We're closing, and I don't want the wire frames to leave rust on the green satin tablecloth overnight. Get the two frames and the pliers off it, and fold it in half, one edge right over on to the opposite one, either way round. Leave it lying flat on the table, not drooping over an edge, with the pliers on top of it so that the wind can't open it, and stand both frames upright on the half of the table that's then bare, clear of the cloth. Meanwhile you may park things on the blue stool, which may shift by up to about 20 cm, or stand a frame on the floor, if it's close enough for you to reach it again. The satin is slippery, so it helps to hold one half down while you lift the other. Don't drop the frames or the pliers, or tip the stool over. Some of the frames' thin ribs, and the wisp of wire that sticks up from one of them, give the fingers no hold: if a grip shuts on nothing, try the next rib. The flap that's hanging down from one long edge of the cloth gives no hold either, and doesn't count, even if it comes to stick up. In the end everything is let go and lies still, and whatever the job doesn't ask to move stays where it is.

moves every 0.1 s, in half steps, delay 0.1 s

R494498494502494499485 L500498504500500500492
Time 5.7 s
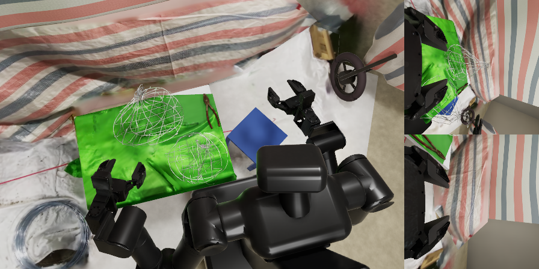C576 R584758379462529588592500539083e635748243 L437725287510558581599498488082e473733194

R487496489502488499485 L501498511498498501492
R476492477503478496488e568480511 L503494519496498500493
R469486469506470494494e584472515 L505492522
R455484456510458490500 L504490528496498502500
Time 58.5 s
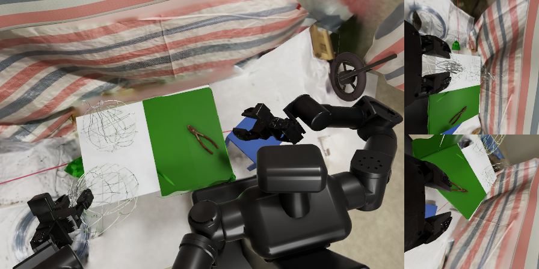C576 R538752330439571536551500586064e655714314 L396723258487579559598499522042e471637180

L507502562501546502490
L506506545501538502490
L501520527501520502490
L501530522500506500490
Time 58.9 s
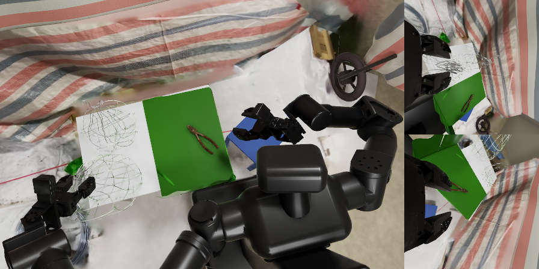C576 R538752330439571536551500586064e655714314 L398724270505579561600500491042e460642185

L500536509
L499536503e487526493
L496522497e495522491
L498504501
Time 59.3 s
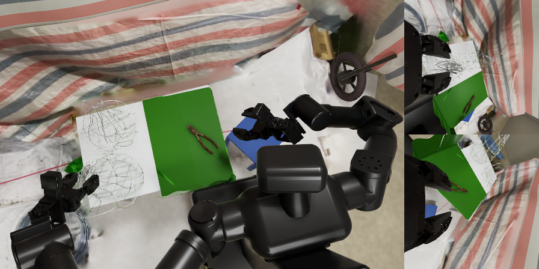C576 R538752330439571536551500586064e655714314 L399731272507579561599500489042e457645186

hold
hold
hold
L499498498501500502534
L500498500501500502534
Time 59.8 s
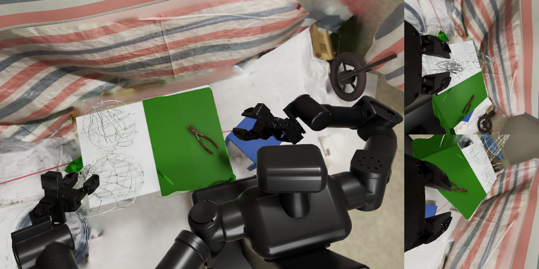C576 R538752330439571536551500586064e655714314 L399732272507579561599500489042e456646186

L500498500500500500530
L500500500500500500516
L500500500500500500505
hold
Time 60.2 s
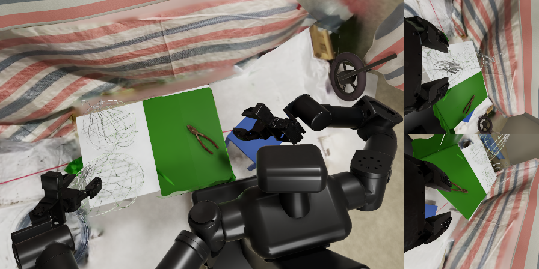C576 R538752330439571536551500586064e655714314 L398731272506579561599500489074e457646185

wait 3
L499484487
L497466474
L490436453
L489418440
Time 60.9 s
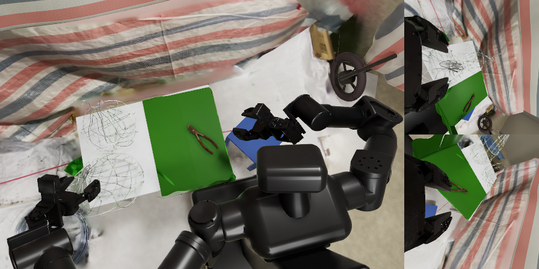C576 R538752330439571536551500586064e655714314 L399727269508579561599499489075e459644184

L486416437
L486422441e536492478
L490442457e524500482
L492458473
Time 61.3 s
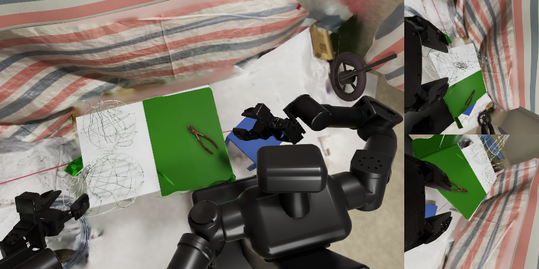C576 R538752330439571536551500586064e655714314 L397712257507579561599499489075e466641180

L496480489
L495494496
hold
hold
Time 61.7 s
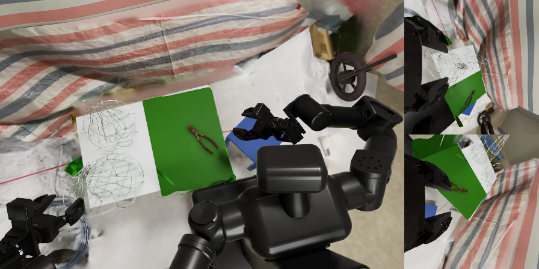C576 R538752330439571536551500586064e655714314 L397708254506579561599500489075e468640179

hold
hold
hold
hold
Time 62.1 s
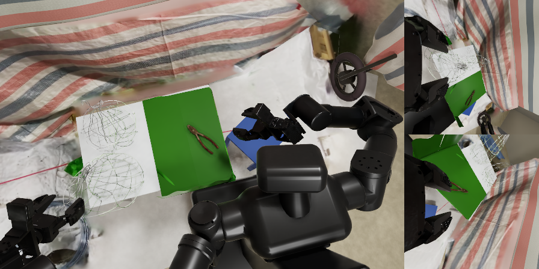C576 R538752330439571536551500586064e655714314 L396708254506579561599500489075e468640179

hold
hold
hold
hold
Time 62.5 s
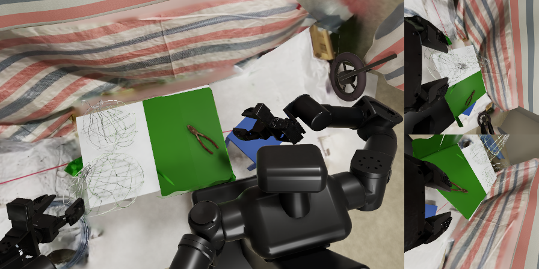C576 R538752330439571536551500586064e655714314 L396708254506579561599500489075e468640179

hold
hold
hold
hold
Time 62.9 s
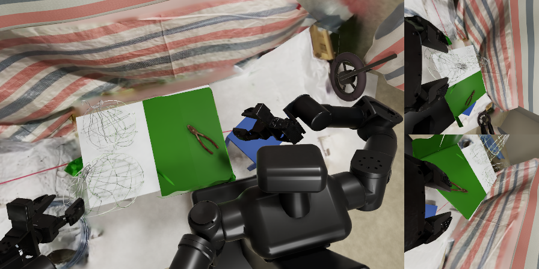C576 R538752330439571536551500586064e655714314 L396708254506579561599500489075e468641179

done
